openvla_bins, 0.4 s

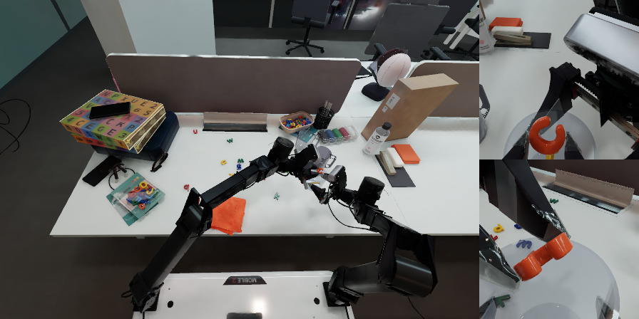R 290 76 809, -70 -41 59, 71 -54 46, 65. L 281 42 769, 94 17 29, 5 78 -62, 22. Camera 817, 3 -62 -79

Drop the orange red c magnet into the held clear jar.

128 128 128 128 128 128 71 128 128 129 128 128 128 0
